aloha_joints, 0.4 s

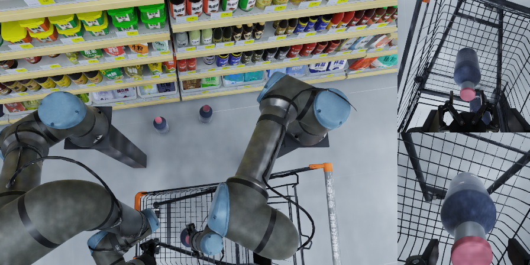R joints 63 -164 -102 7 78 -136, -439 31 -878, -8 25 -96, -95 -31 0, 79. L joints -236 -136 -119 -8 109 -253, -470 145 -694, 10 -31 -95, 95 31 0, 79. Camera -261 6 474, 23 -1 -97, -1 -100 1
[-4.127, -2.379, -2.077, -0.145, 1.904, -4.423, 0.90, 1.104, -2.861, -1.777, 0.121, 1.353, -2.370, 0.90]

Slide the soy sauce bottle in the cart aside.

[-4.127, -2.379, -2.077, -0.145, 1.904, -4.423, 0.89, 1.100, -2.859, -1.774, 0.111, 1.362, -2.373, 0.43]
